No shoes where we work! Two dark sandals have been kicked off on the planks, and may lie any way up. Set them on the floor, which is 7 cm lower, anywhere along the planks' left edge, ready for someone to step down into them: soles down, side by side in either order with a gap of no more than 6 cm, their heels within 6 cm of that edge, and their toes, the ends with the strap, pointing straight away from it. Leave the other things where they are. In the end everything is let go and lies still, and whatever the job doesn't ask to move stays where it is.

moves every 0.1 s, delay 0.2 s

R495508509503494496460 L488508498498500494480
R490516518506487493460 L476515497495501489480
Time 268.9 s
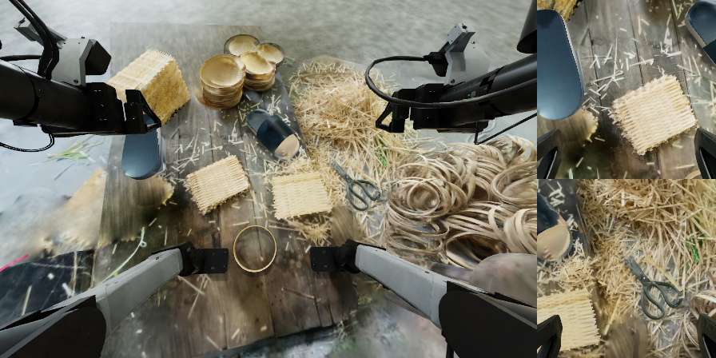C569 R569569310500589546600499501098 L431566306500587549600498504098

R485522522507482490468 L470524496494503484490
R483521519508480488485 L474526499496506481500
R482519518510479487493 L477525499500507480500
R481520517511479487500 L479525499502507480500
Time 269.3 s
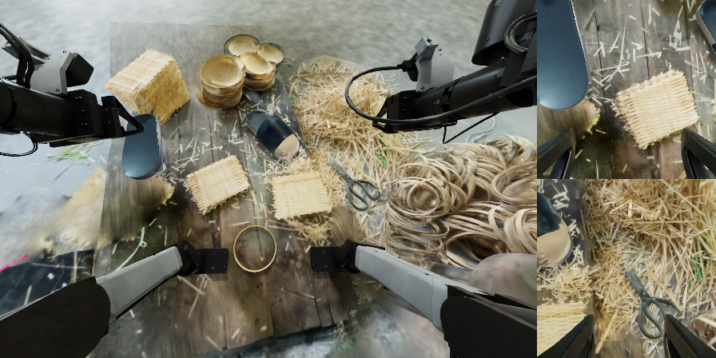C569 R566576318499586551599494513048 L421572305506590544599488511079

R487512509507486491500 L490516500504507486500
R486513508507486491500 L490517500505506485500
R483514514511484490500 L487519498505504484500
R486512508508487492500 L489517499504503487500
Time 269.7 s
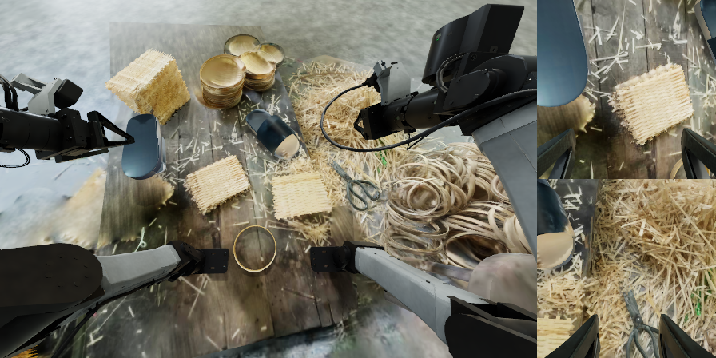C569 R561584325496581558594483530044 L412580303523588541595470511079

R484515506507487492500 L488520499505502486500
R481515511511485491500 L486521497507501485500
R484511507509487493500 L488517498506500487500
R483515504508487492500 L485520499507500486500
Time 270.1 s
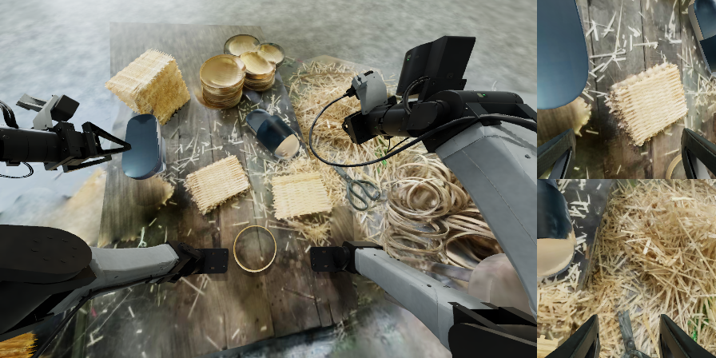C569 R555590330493575565587472541044 L406587301534584543590457512079

R479515508512485492500 L482519498510499486500
R482512504509488494500 L485515498509499489500
R482515500508487493500 L483517498511499489500
R479514504512486492500 L479516499514497489500
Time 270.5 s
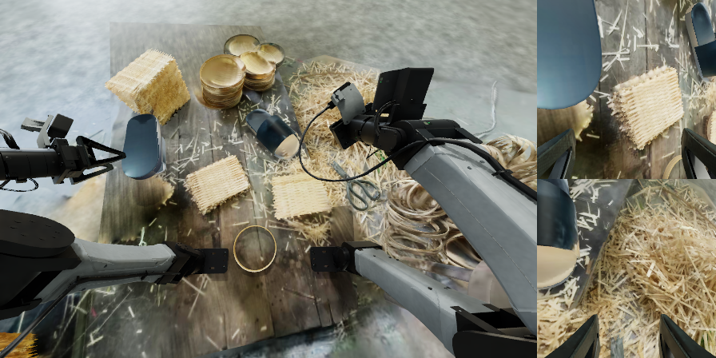C569 R550597333489569571578462549044 L399595299544577547582445514079

R481512501510488493500 L481514499512497491500
R481514498509488492500 L478516498513497492500
R480514500511487492500 L474515499515496493500
R482514499509489492500 L474514498514496494500
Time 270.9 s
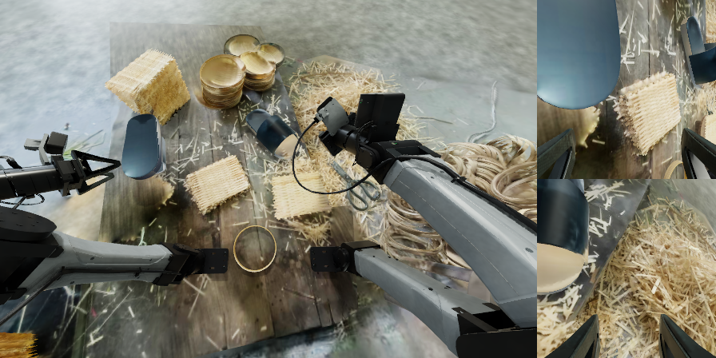C569 R544603335484562577569452553044 L393602297549568554575435514079

R482517498508489490500 L472516498514495495500
R481519499510489489500 L470515499515494496500
R483520498508491490500 L471513499514493497500
R485524497507492488500 L470515500513493496500
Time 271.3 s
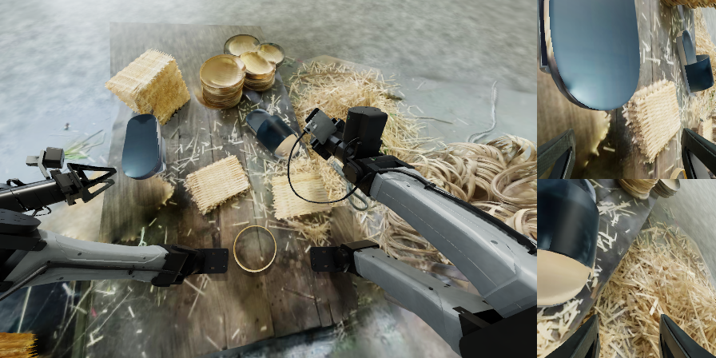C569 R538606336478552582559440554044 L386609294552559562567427513079

R486521499509493487500 L471513501512493497500
R488520498508494487500 L473513501510493497500
R491522499506496489500 L481509502507494496500
R494519501505497491500 L486504504505496497500
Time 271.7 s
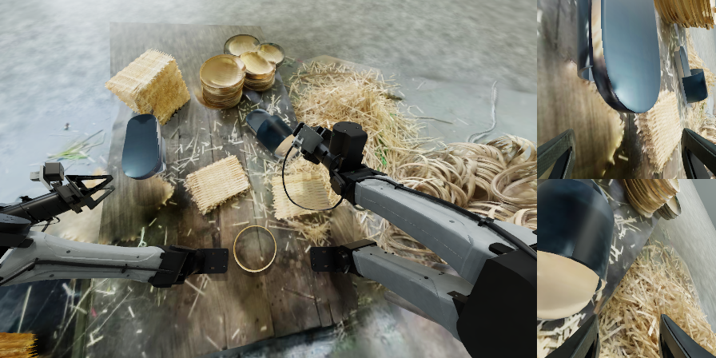C569 R532612336474545586547429552044 L378617292552549570560421512079

R495518501503498493500 L488502505504497498500
R496515501502499494500 L490501504503497498500
R496512501503499495500 L491501504502497498500
R497510501503499496500 L491500503502497498500
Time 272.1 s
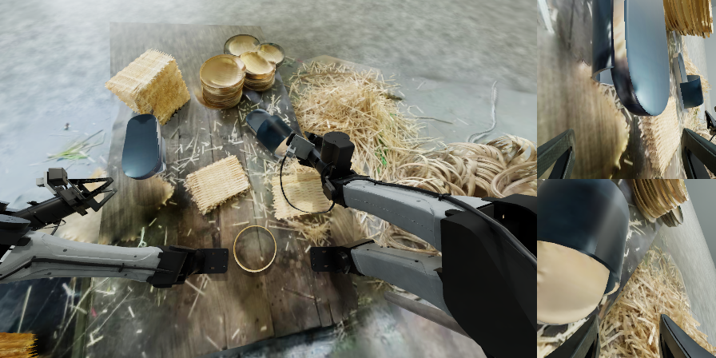C569 R529618337474542587539422549044 L376621292552546572555418512079

R497511500502499496500 L491501503502496498500
R496510500501499496500 L491501504502497498500
R496509500501499496500 L492501504501497497500
R498506500501500497500 L492500503502497498500
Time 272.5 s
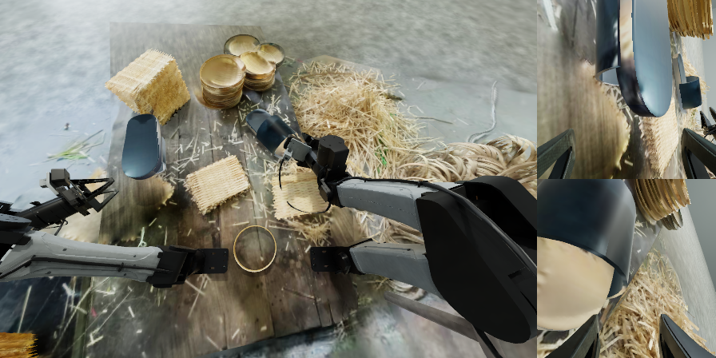C569 R528621337474540588536420547044 L376622293553545572553416514079

R499504499 L492498503502497499500
R500502499 L492497503503497500500
L492497503503498500500
L493497503503498501500
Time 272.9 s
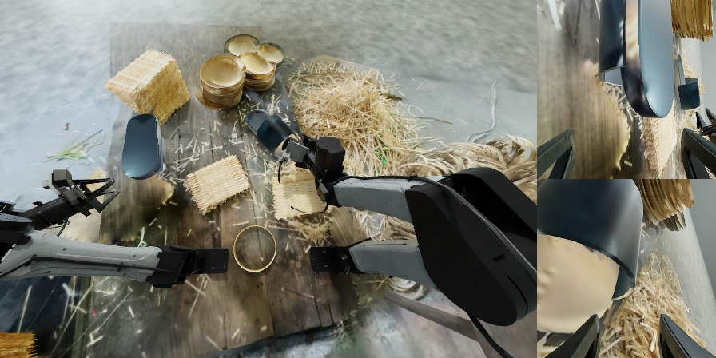C569 R527622338474540588534419547044 L376623293553545572551415515079

L494497502503498501500
L496498501
L496499501
L498500501
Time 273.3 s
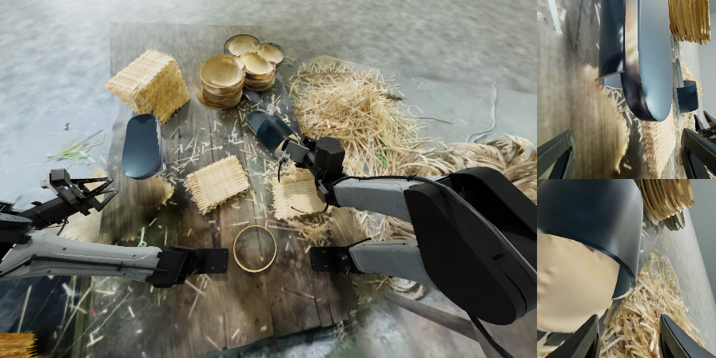C569 R527623337475540588533418547044 L375622293552544574551415515079

hold
hold
hold
R495497507 L506500505496501495500
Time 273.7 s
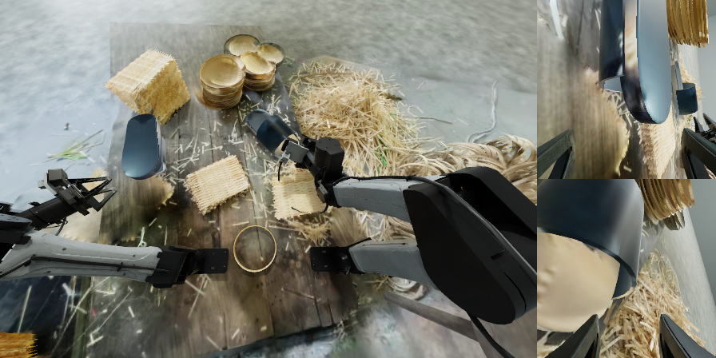C569 R527623337475540588533418547044 L374622294551543574551415514079

R491495514501499501500 L512499511493500488500
R490494520 L517500515489500483500
R490492525502499503500 L521501519487501480500
R491492525503499503500 L520503520488501482500
R491494524503499503500 L519506518490500484500
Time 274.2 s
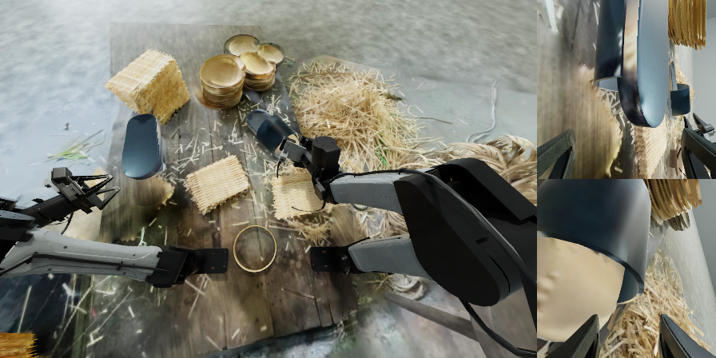C569 R526625340475542587532419548044 L376622296555542572543412519079

R492495523503499503500 L517506516493499489500
R493495523503499503500 L517506515495499493500
R494492518503499503500 L515504511496499494500
R494491517502499503500 L518502509496500493500
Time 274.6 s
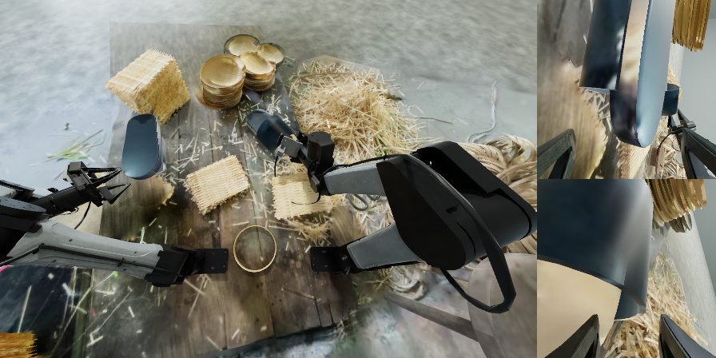C569 R524627345475542587532419548044 L380624301560540569533409525079

R494491517503499503500 L516501508497500495500
R494492517503499503500 L517501508497500496500
R495493514502499502500 L515499506498500496500
R495491514502499502500 L515497506498501496500
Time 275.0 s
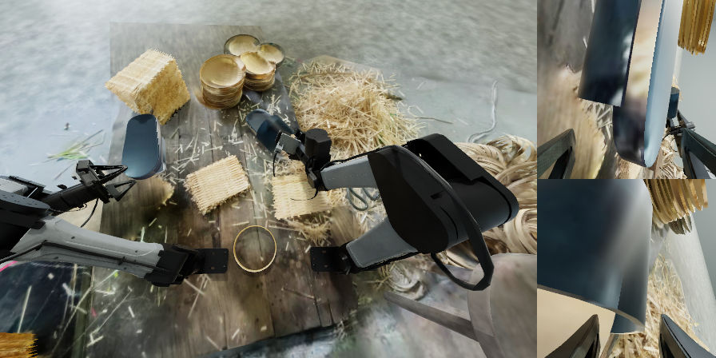C569 R523628348475541588533418548044 L382627304560540569531408526079

R495491515502499503500 L514496506
R495494515502499502500 L516498507
R496495514502499502500 L516498507
R496492512502499502500 L514495504498500498500
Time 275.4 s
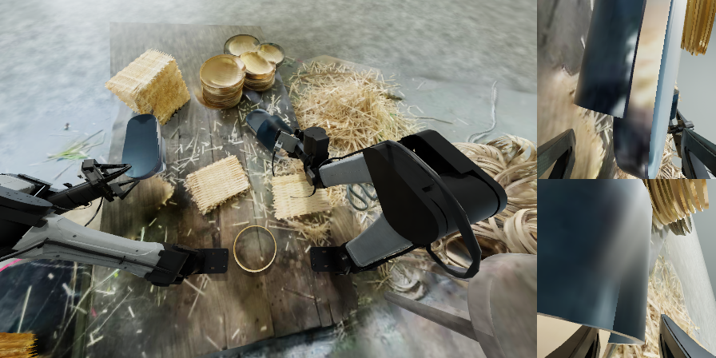C569 R522628350475541588533418548044 L383628306561539569529408526079

R497489511502499503500 L511493503
R497488510503499503500 L510491501
R497489509502499503500 L509490502
R496490508502498502500 L509490501
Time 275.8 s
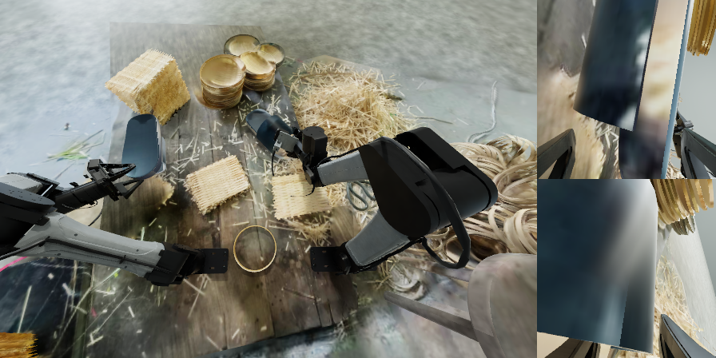C569 R522629351475542587532419548044 L385629307561539569528408527079

R496490508502498502500 L509490501
R498492506 L507492502
R500496504 L505495501
R501498502 L503499500
